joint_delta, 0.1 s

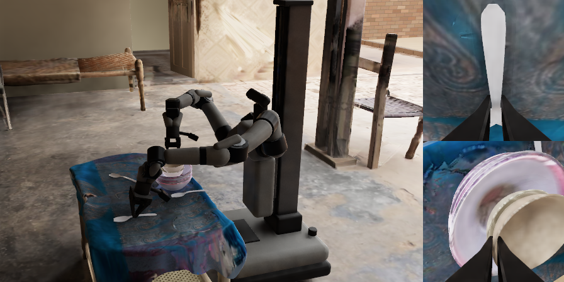R joints 39 135 95 -120 45 -25 -73, 410 -27 113, 9 33 -94, 22 91 34, 5. L joints -74 36 -52 -61 -64 -66 -40, 615 233 20, 32 1 -95, -5 100 0, 11. Torso joints 87. Base. Camera 788 1733 846, -28 -90 -34, -95 30 0

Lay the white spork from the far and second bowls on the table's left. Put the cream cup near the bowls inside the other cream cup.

R496498487495500500509520 L504501498501497501502516 B500500500
